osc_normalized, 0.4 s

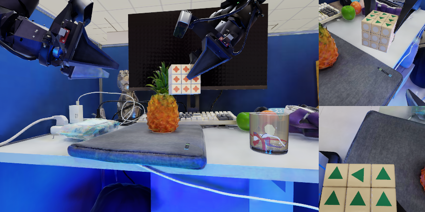R 327 -70 171, -6 68 -73, 100 8 -1, 58. L 285 92 181, 40 -86 -33, -90 -44 6, 88. Camera -40 -9 123, 100 1 -4, 1 -100 -1

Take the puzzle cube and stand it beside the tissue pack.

[-0.038, 0.180, 0.006, -0.008, -0.002, 0.110, 0.11, 0.038, -0.058, -0.018, -0.032, -0.013, -0.140, -1.00]
